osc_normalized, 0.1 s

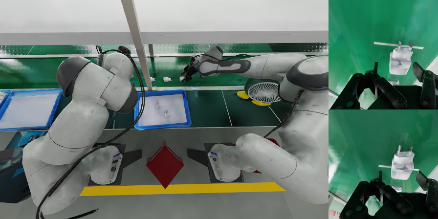R 653 -171 26, 6 54 -84, -100 2 -6, 72. L 655 425 19, 5 52 -85, -100 1 -5, 72. Camera 70 9 723, 36 -1 -93, -2 -100 0

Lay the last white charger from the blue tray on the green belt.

[-0.078, 0.021, 0.060, 0.044, 0.025, -0.118, -0.63, -0.029, -0.015, 0.042, -0.039, -0.109, -0.008, -0.65]
